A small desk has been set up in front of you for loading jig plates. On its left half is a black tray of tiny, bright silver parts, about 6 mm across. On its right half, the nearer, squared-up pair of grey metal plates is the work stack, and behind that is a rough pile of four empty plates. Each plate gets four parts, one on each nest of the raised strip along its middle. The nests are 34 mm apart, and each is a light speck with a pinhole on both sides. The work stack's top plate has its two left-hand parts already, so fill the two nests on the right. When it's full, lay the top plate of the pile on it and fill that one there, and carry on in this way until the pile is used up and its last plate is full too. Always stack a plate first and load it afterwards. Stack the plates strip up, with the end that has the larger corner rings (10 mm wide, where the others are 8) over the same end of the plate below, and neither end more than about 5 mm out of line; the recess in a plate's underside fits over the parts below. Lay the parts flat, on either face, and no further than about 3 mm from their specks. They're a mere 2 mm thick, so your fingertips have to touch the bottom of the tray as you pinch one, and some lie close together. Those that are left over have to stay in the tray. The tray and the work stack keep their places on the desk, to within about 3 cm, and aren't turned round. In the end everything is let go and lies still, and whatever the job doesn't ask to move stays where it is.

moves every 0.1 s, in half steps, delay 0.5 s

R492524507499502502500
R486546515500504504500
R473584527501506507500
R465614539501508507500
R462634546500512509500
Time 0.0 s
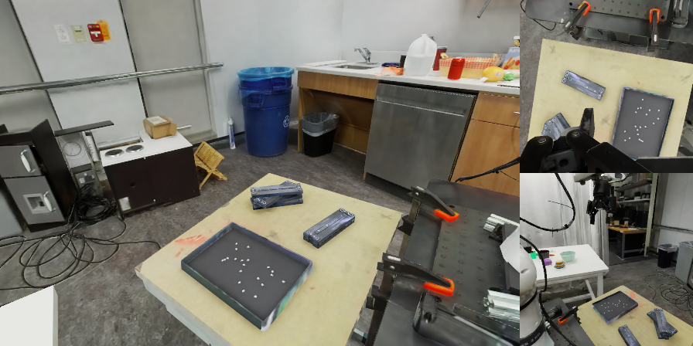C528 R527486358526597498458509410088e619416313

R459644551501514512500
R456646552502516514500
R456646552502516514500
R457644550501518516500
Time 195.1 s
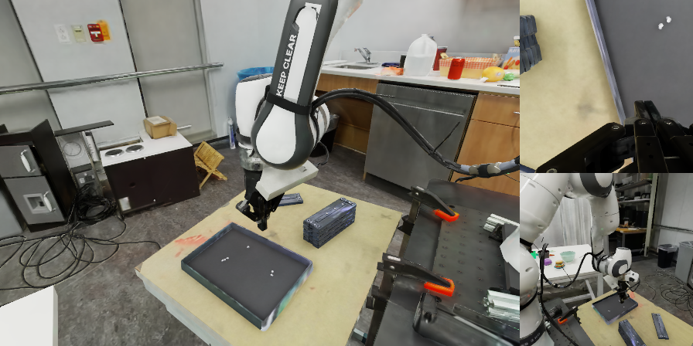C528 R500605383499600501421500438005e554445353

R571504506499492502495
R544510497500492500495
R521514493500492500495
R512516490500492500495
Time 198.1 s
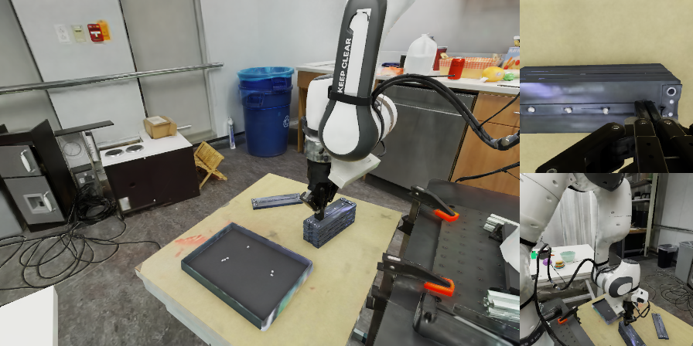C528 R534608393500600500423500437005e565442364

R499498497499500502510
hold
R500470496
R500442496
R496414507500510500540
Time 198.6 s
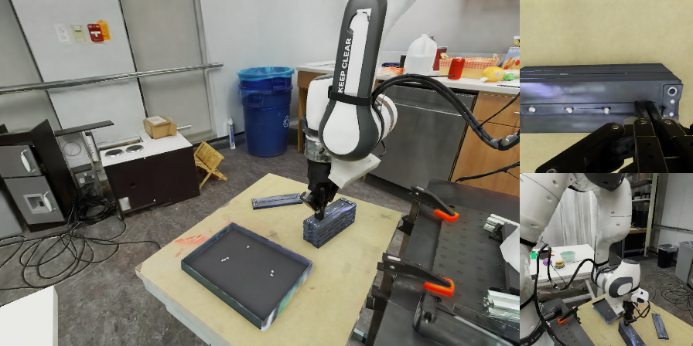C528 R534608394500600500423500437009e565442365

R496392518499522497540
R489390535497538496540
R483398547497554496540
R475418559496570498540
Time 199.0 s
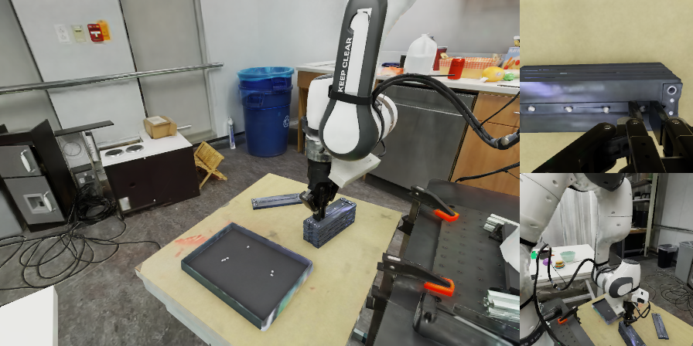C528 R534608394499600500423499437015e566441365

R469436567496582498535
R463454575496598498526
R457466577495608497517
R451474576495614497509
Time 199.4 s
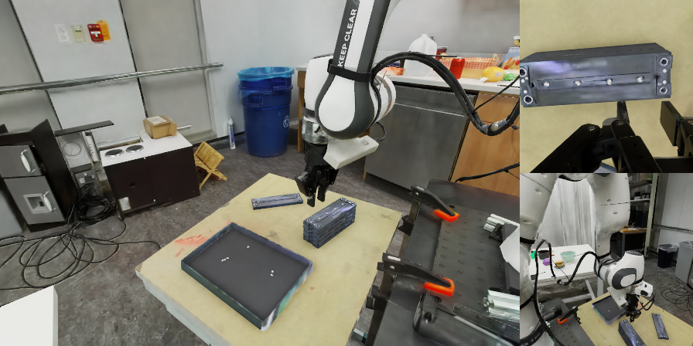C528 R532597398498600501418499443039e571434360

R446484578494616499500
R445494575494610499500
R445502575494606499500
R451506563495594497500
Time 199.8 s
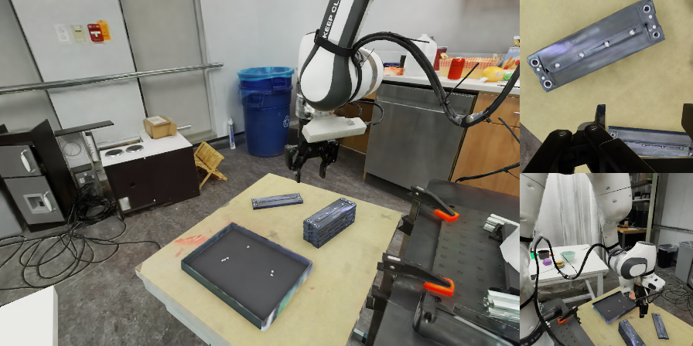C528 R529588410498600502402499479073e574431358

R454506551495584497500
R459506533495570497500
R462504522494560499500
R470500507494542499500
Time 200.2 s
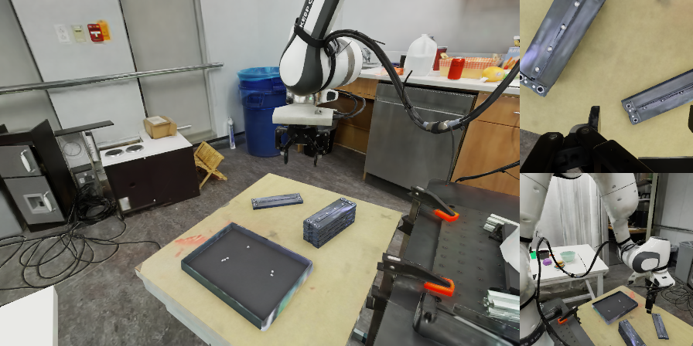C528 R525584423498600502405497532078e571433358

R474498498494528499500
R478496491496516500500
R479496488496512500500
R479496488496510500500
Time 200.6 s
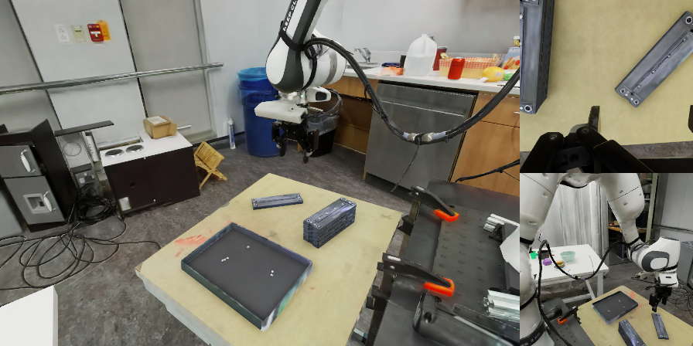C528 R521585432499600503424498565078e566438360

R479496488496510500500
R481496488496506500500
R487498494
R495500497
